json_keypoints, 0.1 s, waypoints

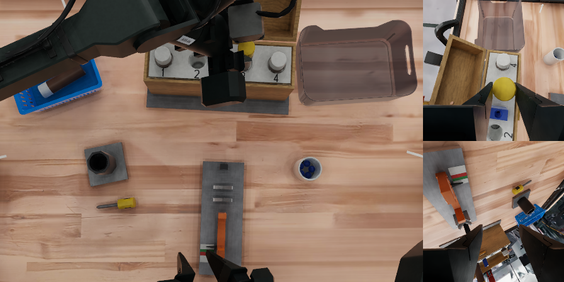R -104 28 127, 60 37 -71, -2 89 45, 44. L 212 -48 185, 4 -57 -82, -100 -6 0, 26. Camera 2 1 858, 11 0 -99, 0 -100 0
{"right": {"points": [-176.1, -17.3, 211.5, -103.1, -0.9, 112.3, -104.6, 56.0, 141.2]}, "left": {"points": [207.2, 20.6, 283.6, 188.8, -49.0, 184.9, 234.5, -46.1, 184.9]}}

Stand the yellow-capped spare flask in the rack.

{"right": {"points": [-176.0, -17.5, 211.8, -103.1, -1.3, 112.5, -104.6, 56.1, 141.5]}, "left": {"points": [207.2, 21.4, 249.3, 202.3, -49.4, 152.1, 222.2, -47.8, 152.0]}}
